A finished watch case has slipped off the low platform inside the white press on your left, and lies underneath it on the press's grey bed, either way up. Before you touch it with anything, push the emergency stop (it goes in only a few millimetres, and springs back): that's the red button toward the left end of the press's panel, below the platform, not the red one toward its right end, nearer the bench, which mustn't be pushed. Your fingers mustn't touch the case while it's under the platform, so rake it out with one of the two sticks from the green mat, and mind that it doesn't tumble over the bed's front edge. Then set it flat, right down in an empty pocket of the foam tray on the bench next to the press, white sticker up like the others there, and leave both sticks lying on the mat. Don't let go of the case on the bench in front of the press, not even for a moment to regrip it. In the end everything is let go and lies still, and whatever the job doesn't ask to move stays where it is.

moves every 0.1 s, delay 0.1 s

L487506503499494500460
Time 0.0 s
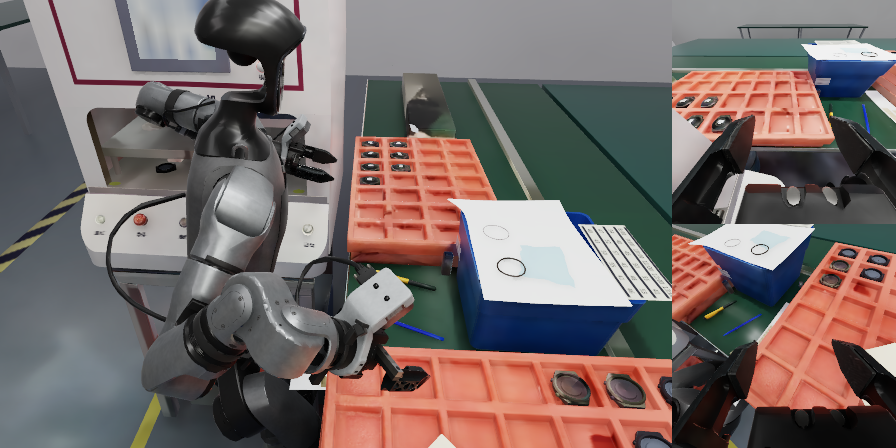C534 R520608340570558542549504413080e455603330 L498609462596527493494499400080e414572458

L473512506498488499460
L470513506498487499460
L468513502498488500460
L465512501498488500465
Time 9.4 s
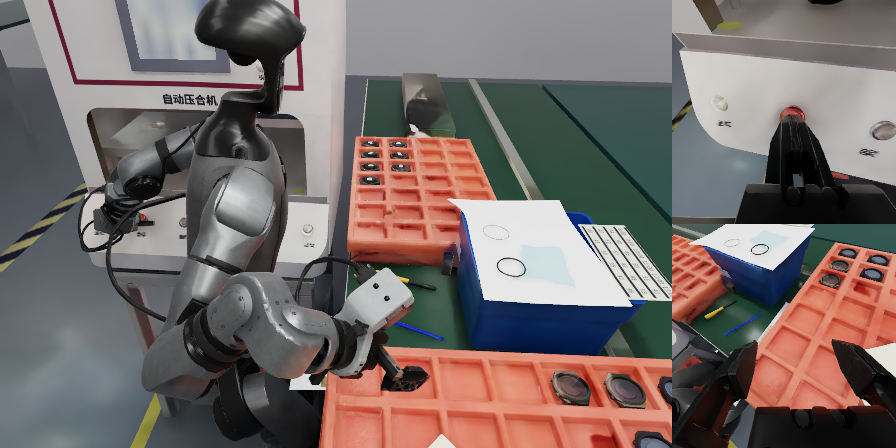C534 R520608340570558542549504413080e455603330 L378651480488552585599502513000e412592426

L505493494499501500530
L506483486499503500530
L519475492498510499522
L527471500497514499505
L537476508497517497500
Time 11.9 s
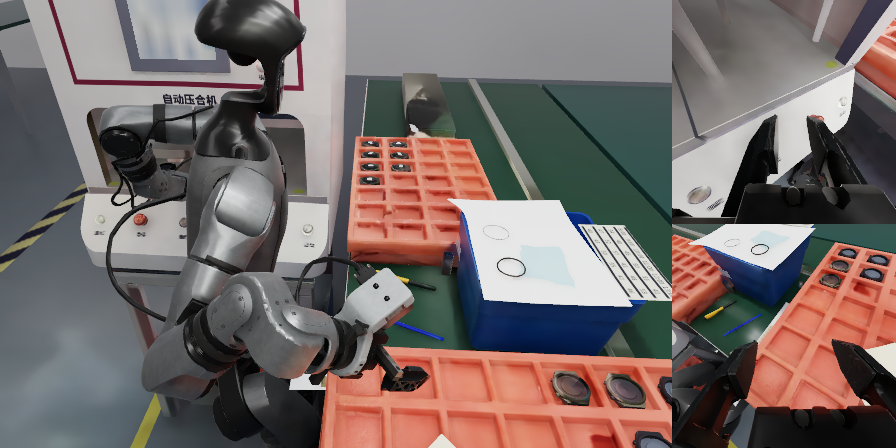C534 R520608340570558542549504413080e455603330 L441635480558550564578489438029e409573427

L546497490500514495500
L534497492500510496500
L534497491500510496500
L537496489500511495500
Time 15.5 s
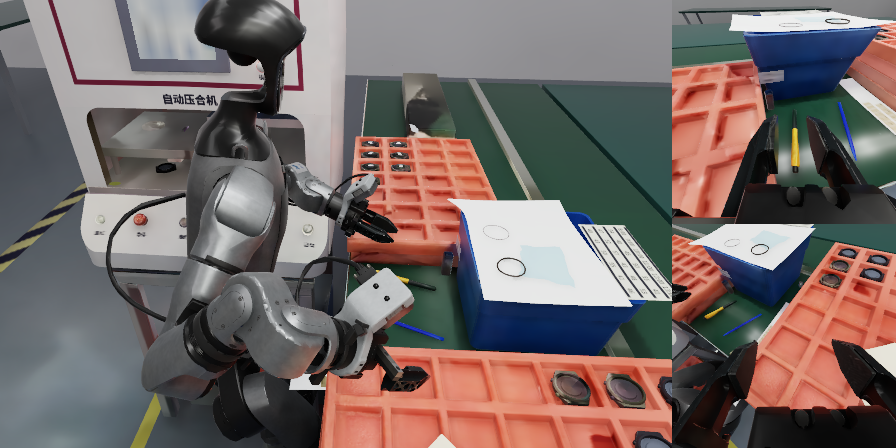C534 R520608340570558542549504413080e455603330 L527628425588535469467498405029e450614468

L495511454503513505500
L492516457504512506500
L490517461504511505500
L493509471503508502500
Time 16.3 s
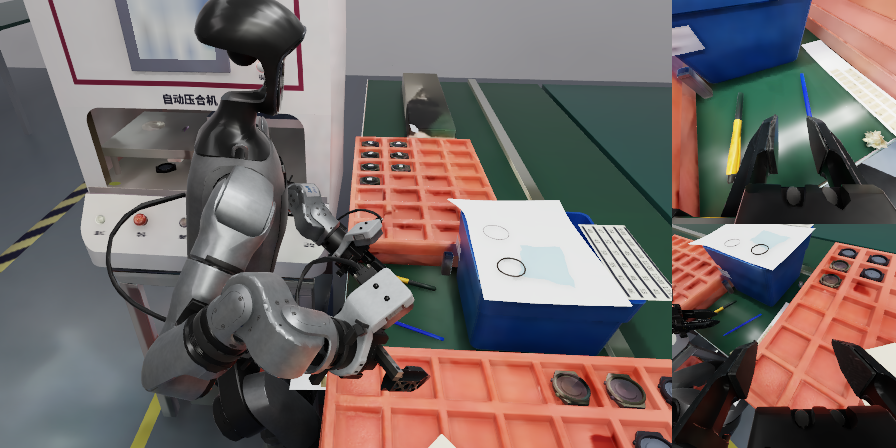C534 R520608340570558542549504413080e455603330 L522641405574552457451498413029e461621459

L499498483501505498500
L500497486500504498500
L501495487500504497500
L501494487500504497500
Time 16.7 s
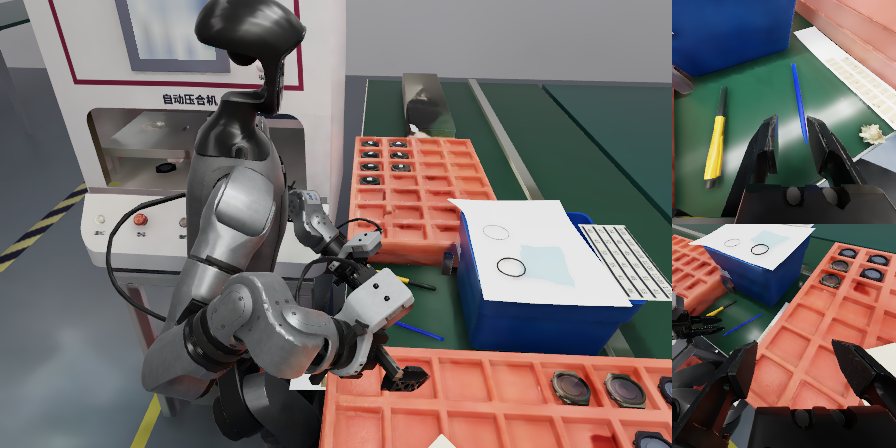C534 R520608340570558542549504413080e455603330 L521645401570556456448498414029e462622457

L501494486500504497500
L501493486499504497500
L502492489499503496500
L503490491499503496500
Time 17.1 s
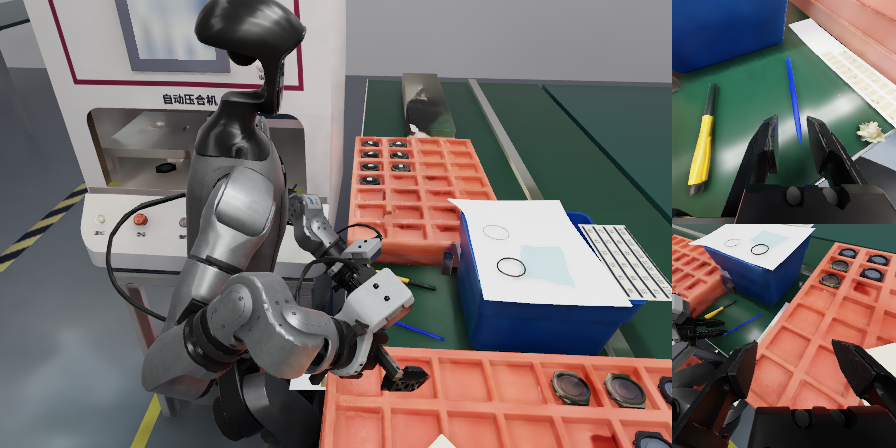C534 R520608340570558542549504413080e455603330 L520647400569558456447498415029e462623456

L504487491498503495500
L504487491498503495500
L503487491498503495500
L504487492498503495500
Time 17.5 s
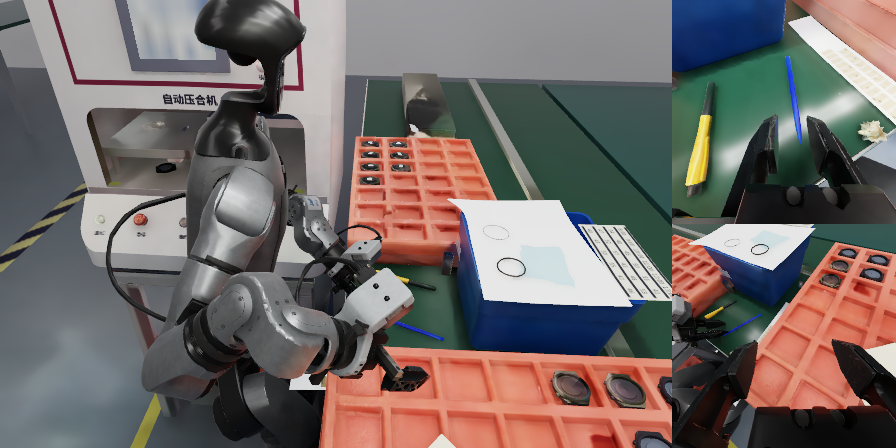C534 R520608340570558542549504413080e455603330 L520647399569558456447498415029e463623456

L502489493498502497500
L501493496
L500497498
hold
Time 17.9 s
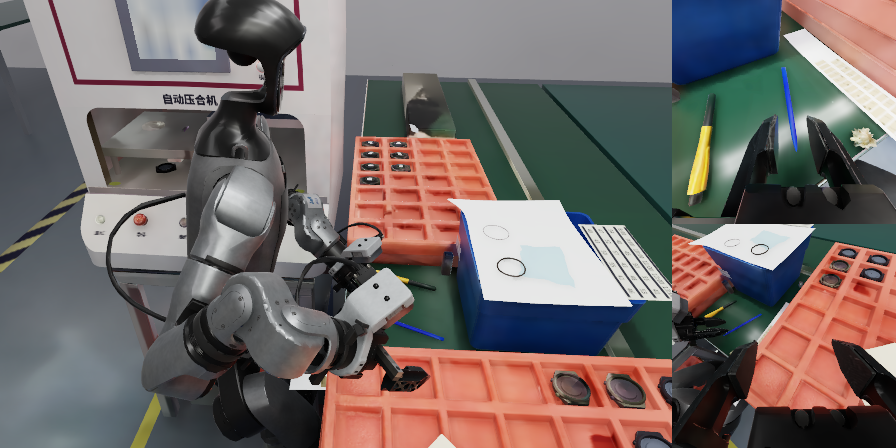C534 R520608340570558542549504413080e455603330 L521644397570555453445499417029e464623455

hold
hold
L501503499500499500494
L502505499500498499494
L502507499
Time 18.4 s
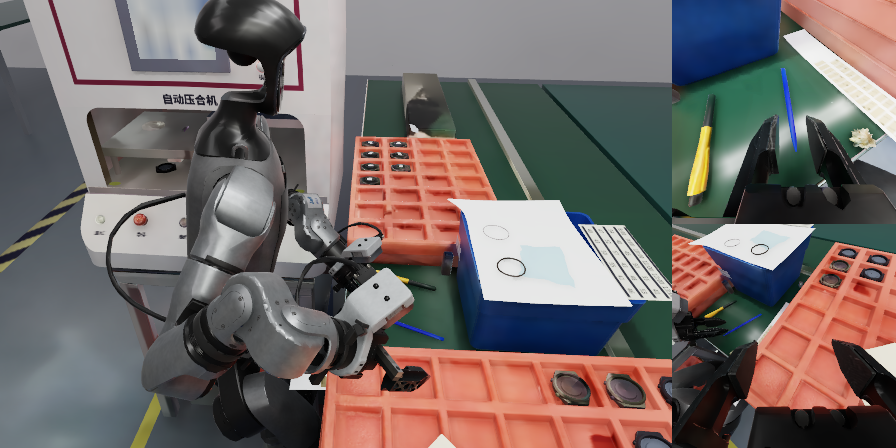C534 R520608340570558542549504413080e455603330 L521645397570554453445499417026e464623455

L503508500501497499500
L502509499
L501509499500497500500
L501509500
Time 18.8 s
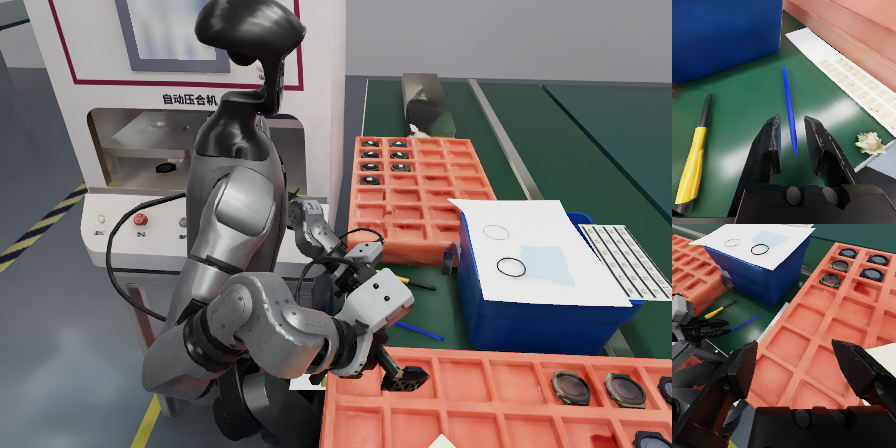C534 R520608340570558542549504413080e455603330 L522647397571554455447500415025e464623454

L500508499
L500508500
L499508499
L499508500
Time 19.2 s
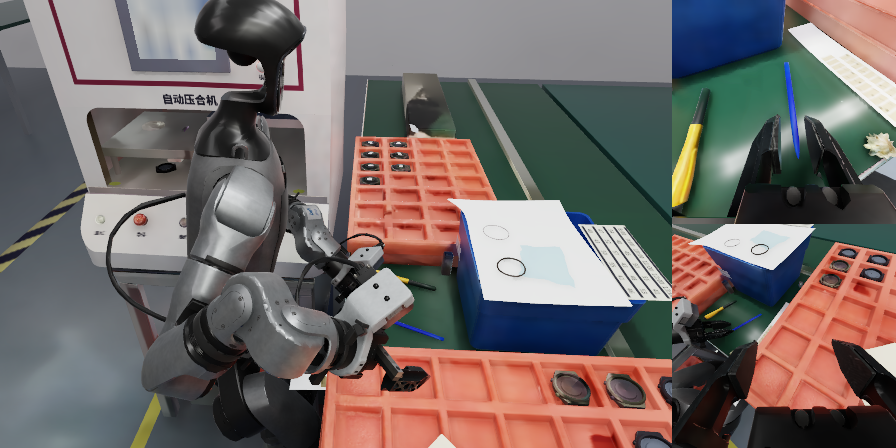C534 R520608340570558542549504413080e455603330 L522649397572554456448500414025e463624454

L499508500
L499507500
L499508500
L499507500
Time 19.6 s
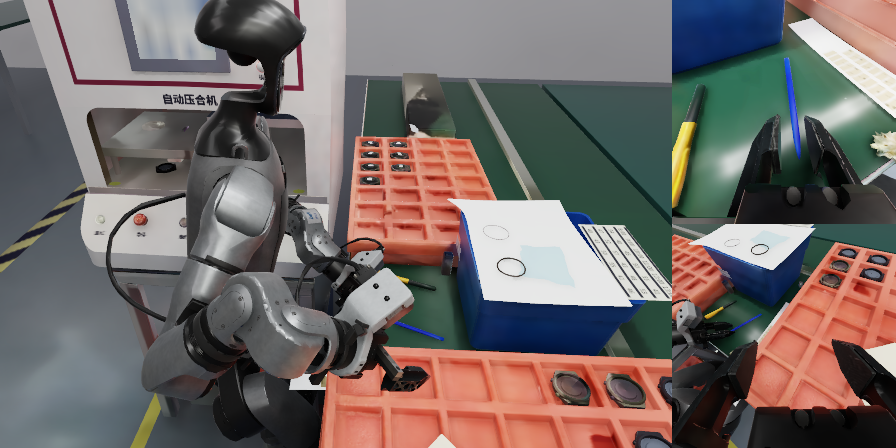C534 R520608340570558542549504413080e455603330 L522651397572554456448500414025e463624454

L499508500
L498510501
L500500500500500500500
L500500500
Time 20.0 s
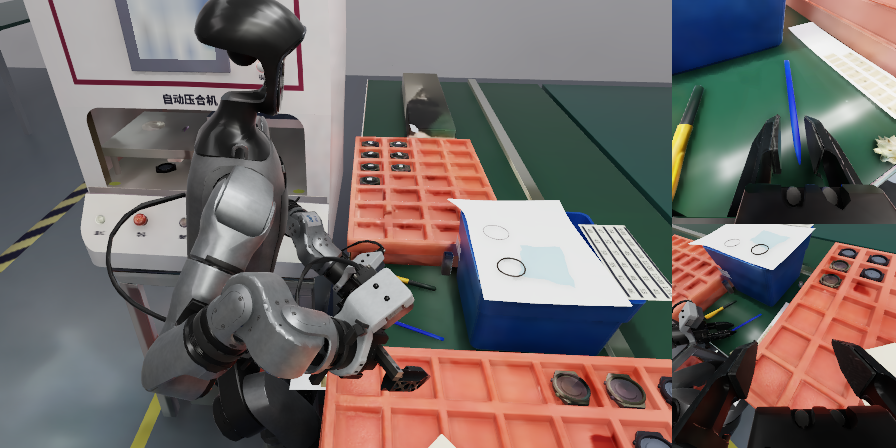C534 R520608340570558542549504413080e455603330 L523651396573551455449499414025e463624453

hold
hold
hold
L500502500500500500482
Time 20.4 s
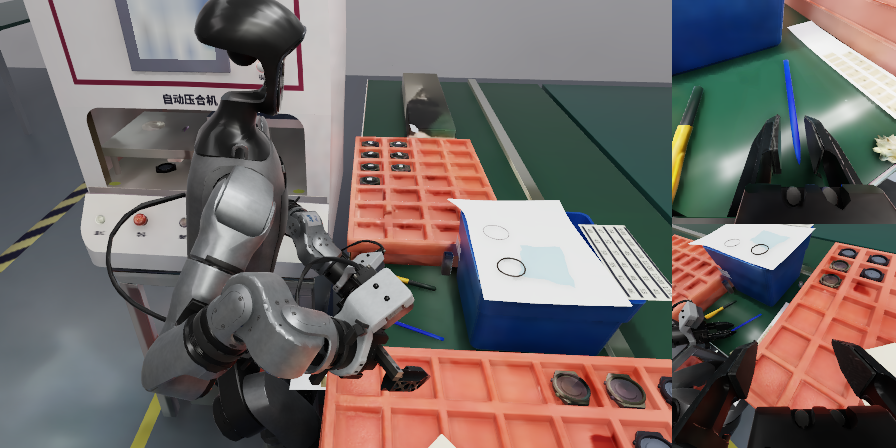C534 R520608340570558542549504413080e455603330 L523651396573552455448500415024e463624453

L500504500500500500482
L500504501500500500491
L499504501
L489502508501501500500
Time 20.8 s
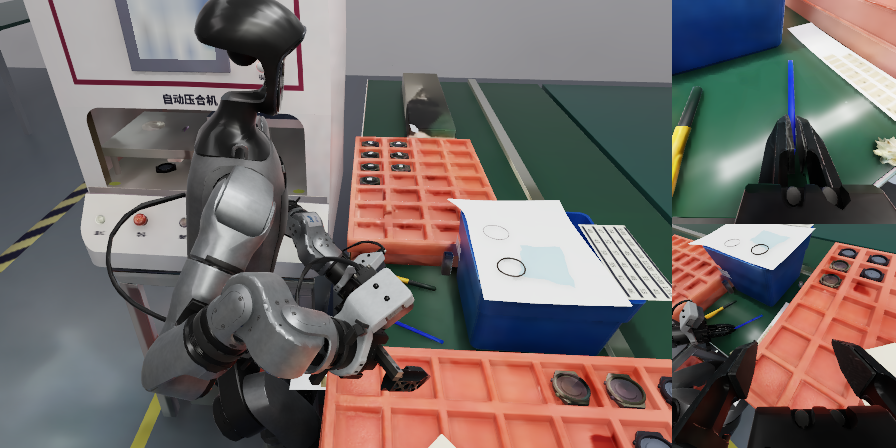C534 R520608340570558542549504413080e455603330 L524651396573551455448498414006e462624454

L480500516501503500500
L473499519500505500507
L472499517500505500500
L472499517500505500500
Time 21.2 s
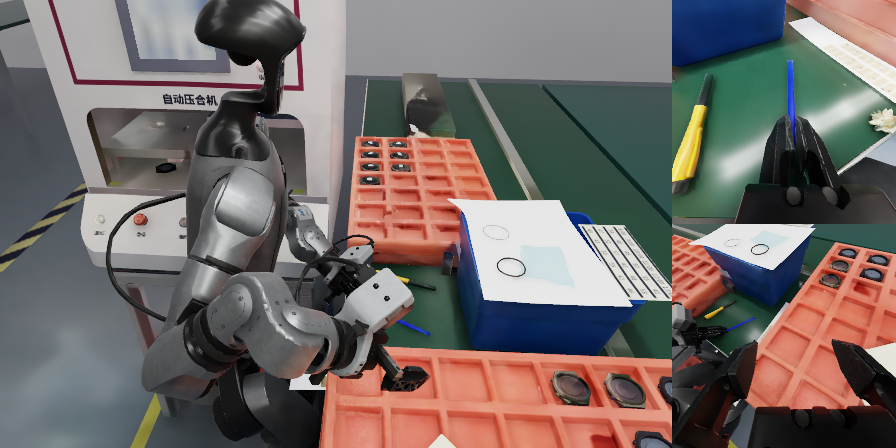C534 R520608340570558542549504413080e455603330 L518651402572551453446499416006e458621460

L473499516499505500500
L482499510499504500500
L484499508499503500500
L483500509500503500500
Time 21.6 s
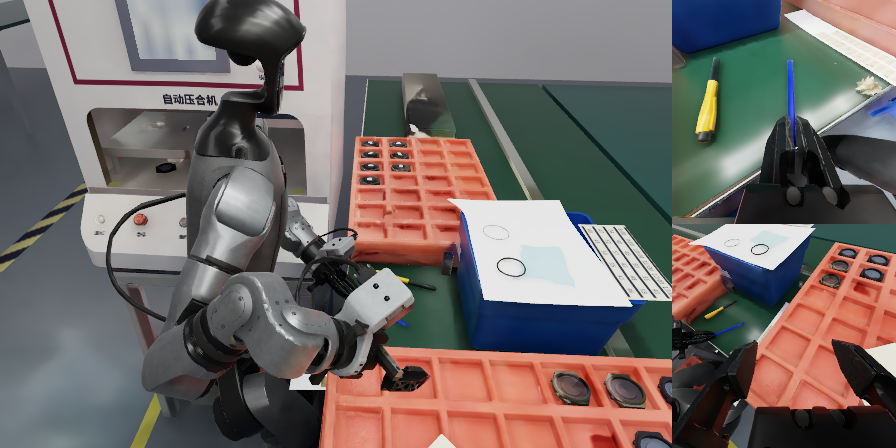C534 R520608340570558542549504413080e455603330 L510651407570551450442499418006e451615467

L482499511500503500500
L489499506
L491499505
L491500506499502500500
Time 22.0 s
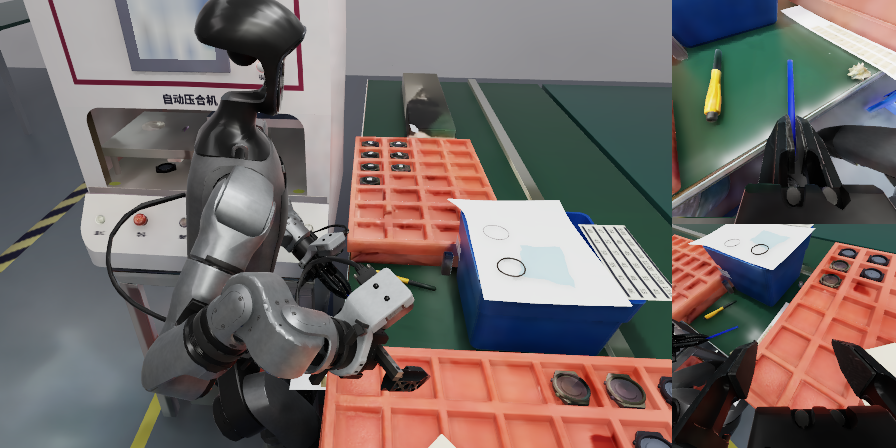C534 R520608340570558542549504413080e455603330 L505651410568552448440499420006e448611470

L490500507
L491500506
L492500506500501500500
L492500506
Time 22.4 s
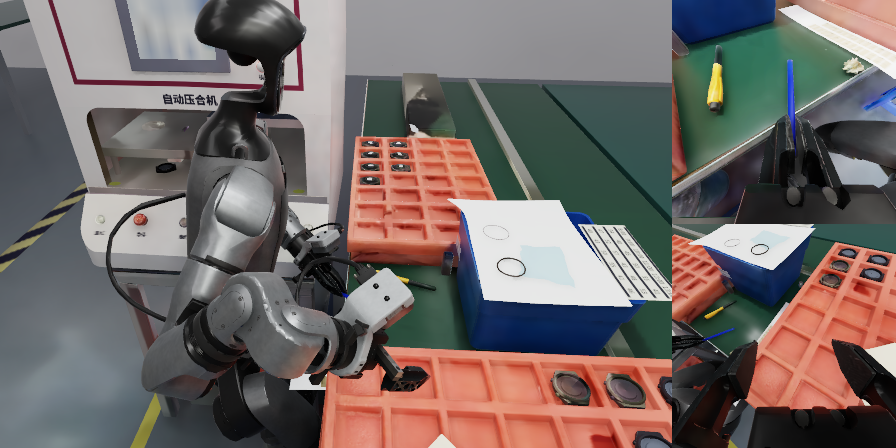C534 R520608340570558542549504413080e455603330 L503651412567551447439498421006e446609472

L492500506501502500500
L495500503
L497500502
L498500500
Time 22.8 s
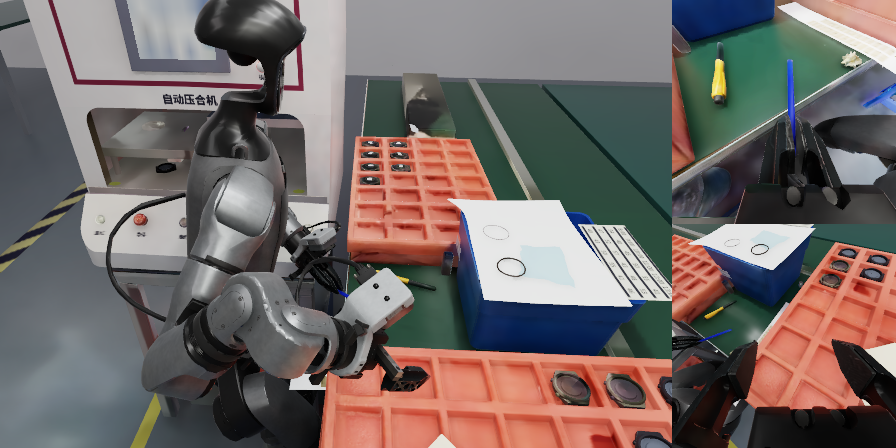C534 R520608340570558542549504413080e455603330 L501651414566552446438499422006e446606473

L498500500
L498500500
L498500501
L498500501
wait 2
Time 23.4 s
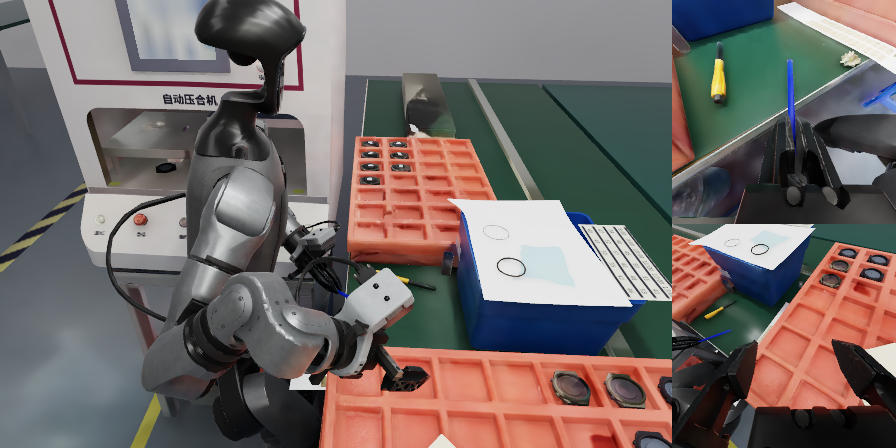C534 R520608340570558542549504413080e455603330 L501651414566552446437499422006e445606473

hold
hold
L498502501496500495514
L497504502491500490510
L497506503491500488505
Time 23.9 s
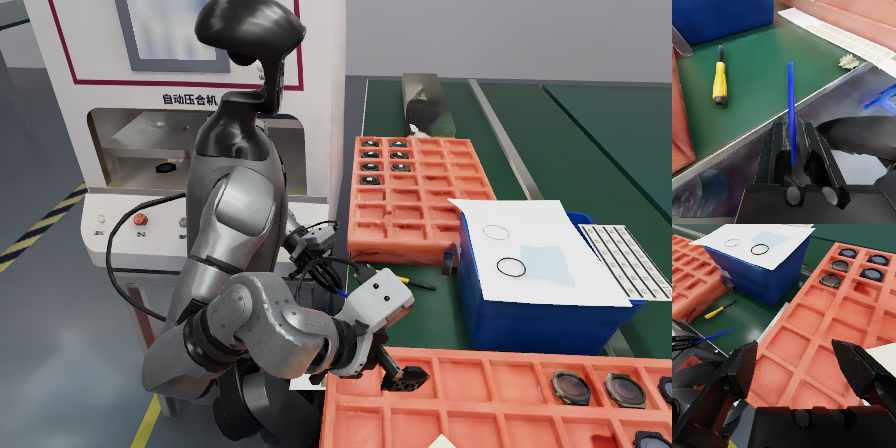C534 R520608340570558542549504413080e455603330 L501651414568548445437499422013e445606473

L498503502494500492500
L498501500498500496500
L498501499
L498502499
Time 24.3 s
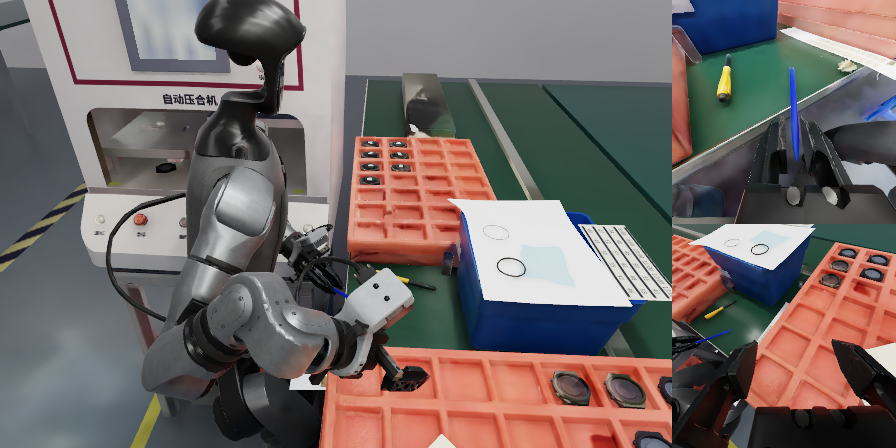C534 R520608340570558542549504413080e455603330 L501652415572537442438500422015e443607471

L498503500
L499503500
L499502500
hold
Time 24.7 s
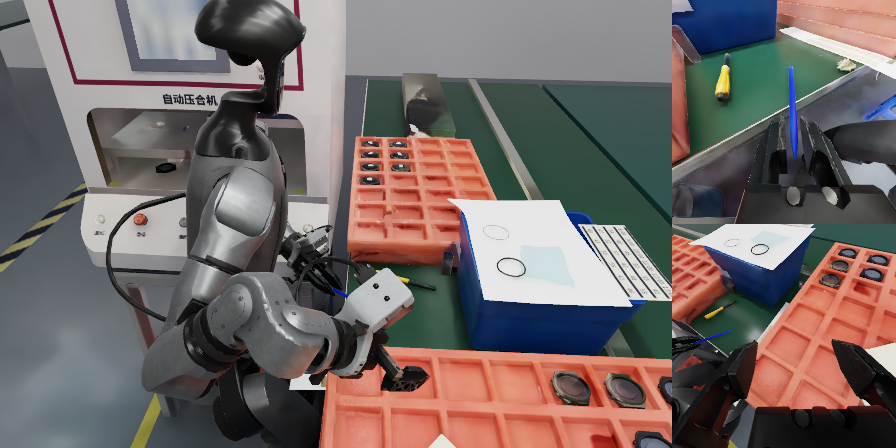C534 R520608340570558542549504413080e455603330 L500652415572537442437500422015e442608471

hold
hold
L500500500500500500485
L500500500500500500485
L500500500500500500495
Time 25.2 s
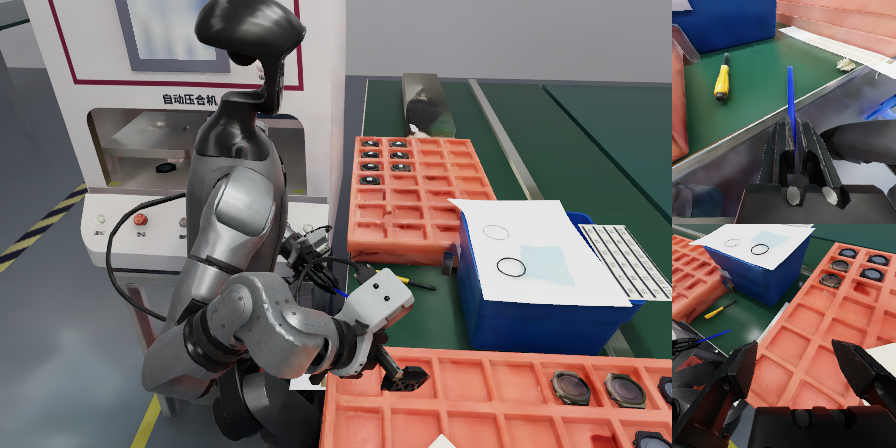C534 R520608340570558542549504413080e455603330 L500652415572537442437500422005e442607471

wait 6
L499490502499499500496
L497479503498498499496
L491476509494494497496
L488479514491489494496
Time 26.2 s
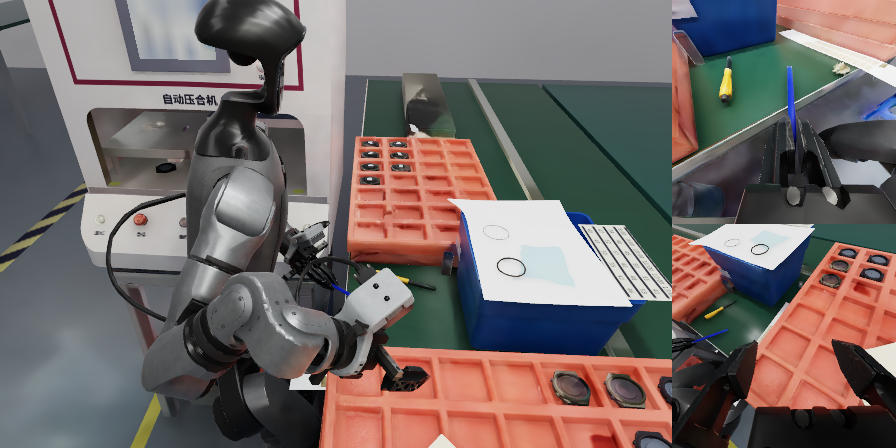C534 R520608340570558542549504413080e455603330 L498649416573537442438499421005e441605472

L479484518490487493496
L473488521493487493496
L477491516495490494496
L475494514498492497496
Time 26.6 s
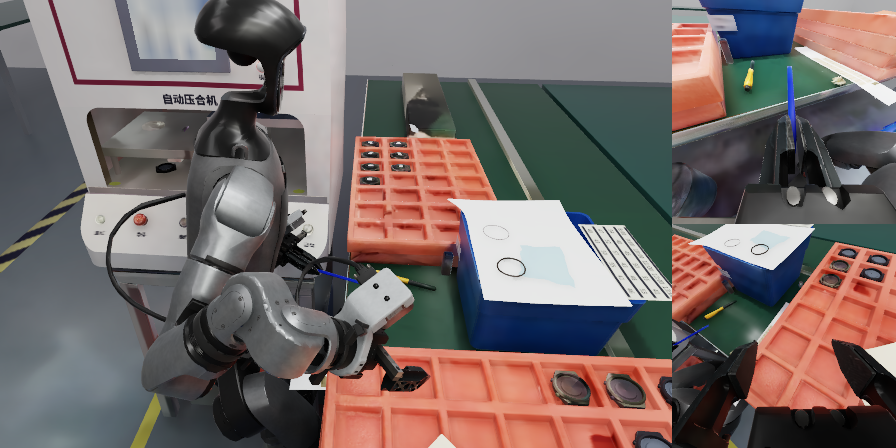C534 R520608340570558542549504413080e455603330 L490644422583528452452493413005e434600472

L470495513500492499496
L462496515501491501496
L474497510501495500496
L473497509502495501496
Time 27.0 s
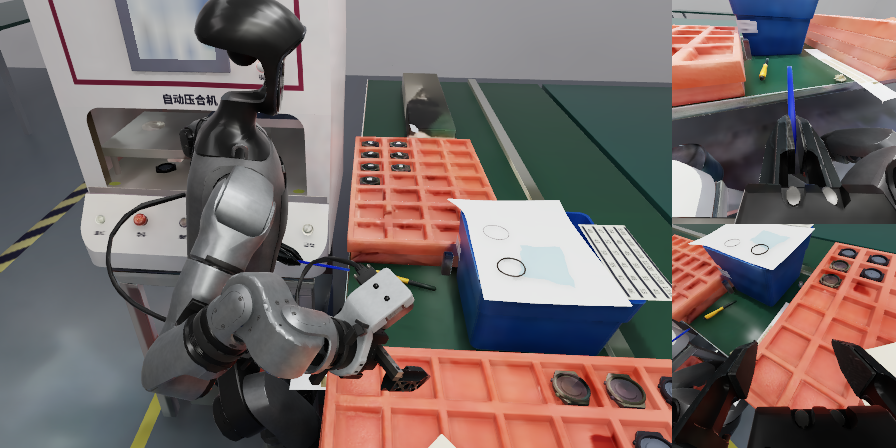C534 R520608340570558542549504413080e455603330 L480643427588527462462493408005e428596470

L468497510504493504496e482484490
L458498512505491507496e478479487
L460495514507490507496
L460495515508490508496
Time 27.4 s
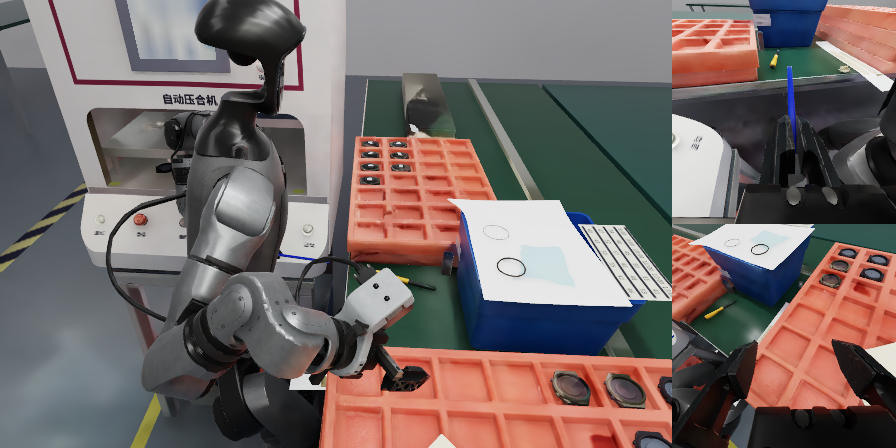C534 R520608340570558542549504413080e455603330 L469642432590534474473496404005e422591466

L467495511507492508496
L467494512508491509496
L463492513510489512496
L471494508507492509496
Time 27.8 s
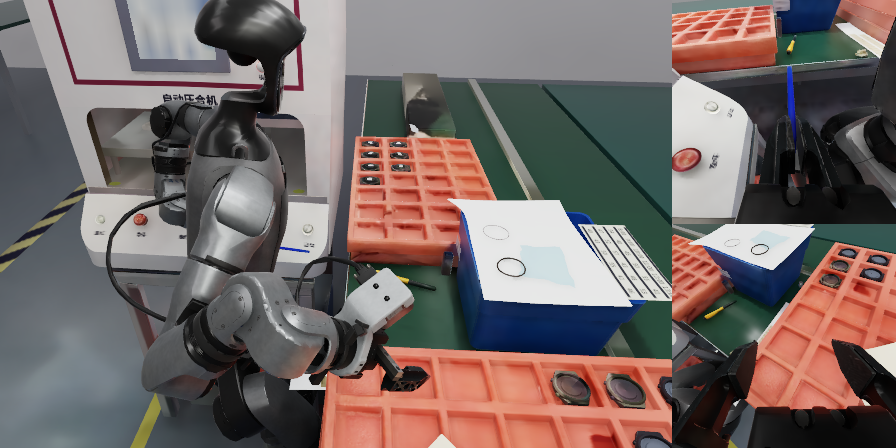C534 R520608340570558542549504413080e455603330 L458640438589544490487505401005e418583463

L473494507508493510496
L469493509510491512496
L462490511512488516496
L464489511512488515496
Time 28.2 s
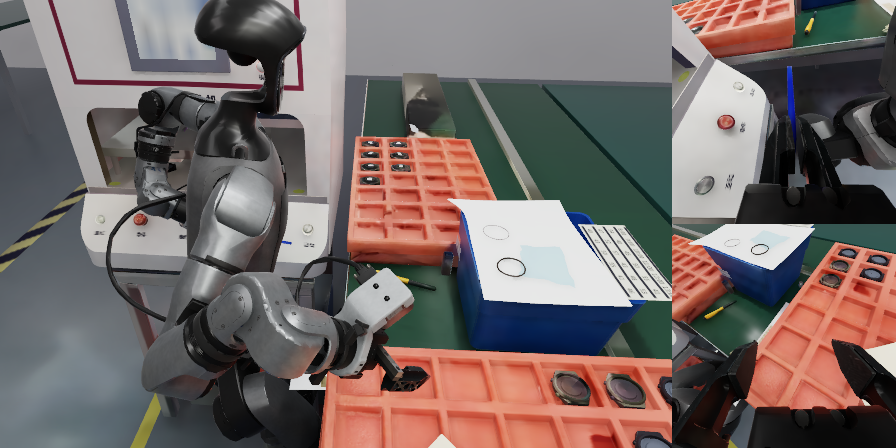C534 R520608340570558542549504413080e455603330 L448637442583555507498515401005e415575460

L465488510512488516496
L464488510512488516496
L465487509512489517496
L465487509511489517496
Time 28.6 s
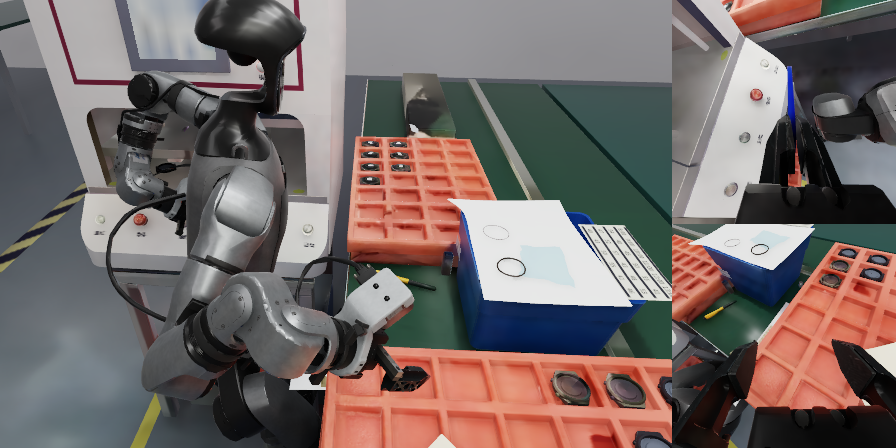C534 R520608340570558542549504413080e455603330 L437633447570565529511531406005e414566455

L465487510511488518496e501474480
L464487511512487518496e501475478
L463486512512487519496
L464486512511488518496
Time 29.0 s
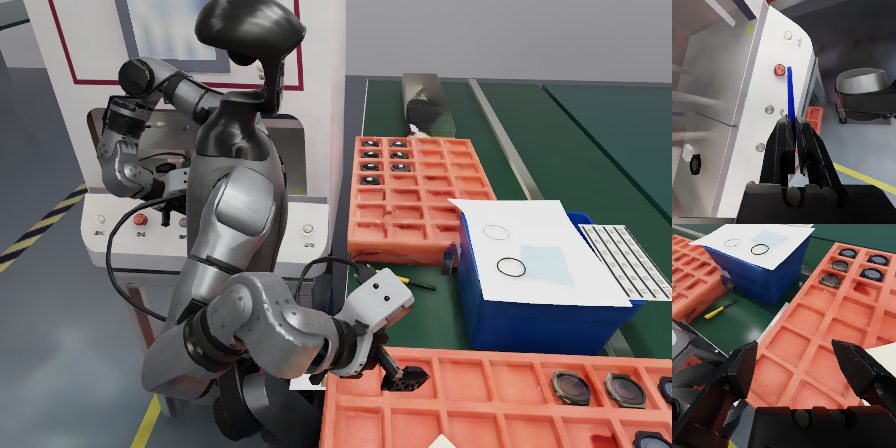C534 R520608340570558542549504413080e455603330 L427628451553570549517547414005e414558449

L462484512511487519496
L460483512512486519496
L459481512512486519496e506482480
L459480512512486519496e506482479
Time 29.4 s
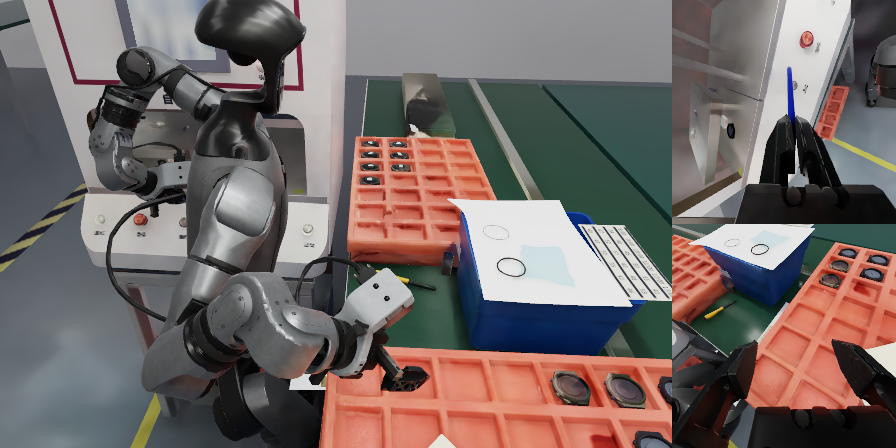C534 R520608340570558542549504413080e455603330 L417623457531569565521562424005e416553446

L458479513511486519496
L458480515510487519496
L456482516511486519496
L455484517513486519496e501496489
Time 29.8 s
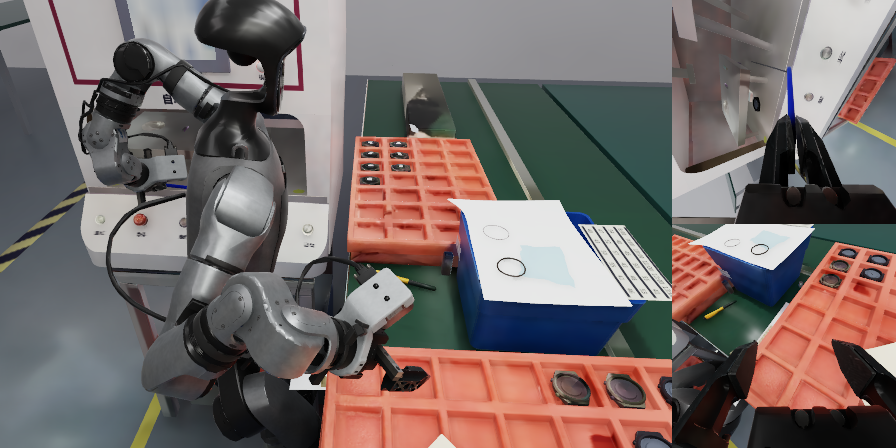C534 R520608340570558542549504413080e455603330 L406617462508562578520575438005e417550440

L455490520514486519496e497503489
L455496523513486519496
L467498516508491514496
L468501517507491513496
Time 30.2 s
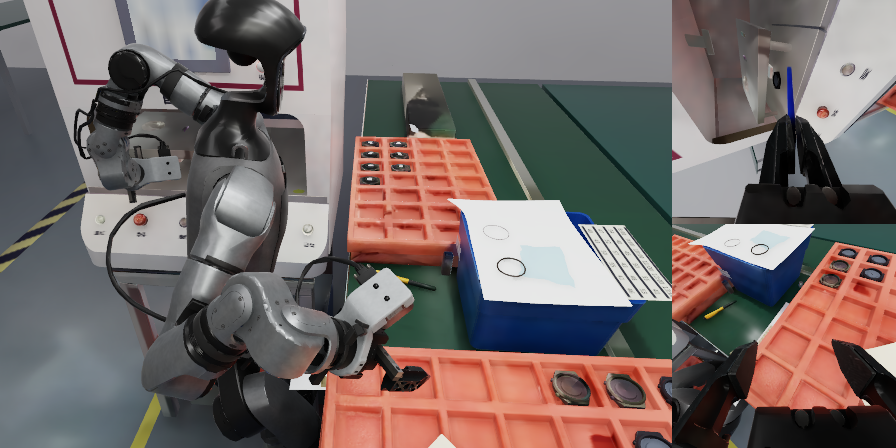C534 R520608340570558542549504413080e455603330 L395617470487549586516587453005e415552438

L468504521507490514496
L469505521507490514496
L475502520505491514496
L480500519504493512496
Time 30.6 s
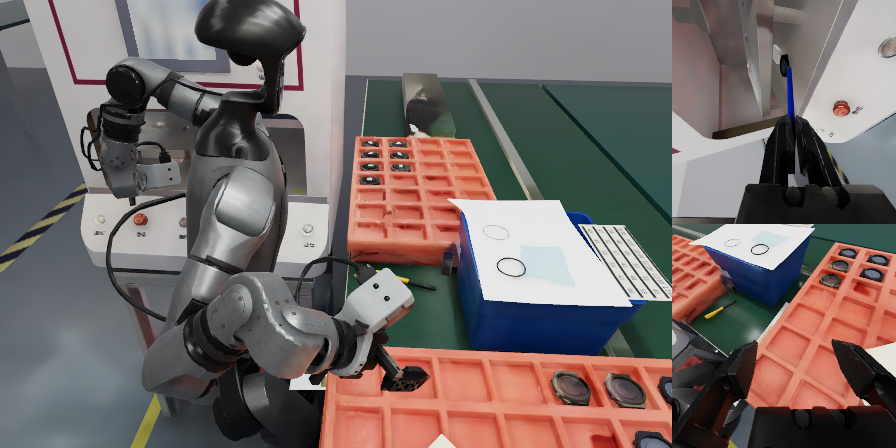C534 R520608340570558542549504413080e455603330 L388621477474540588512592462005e413557440

L484499519503494511496
L486497512502495508496
L489495510501496507496
L491495509501496506496
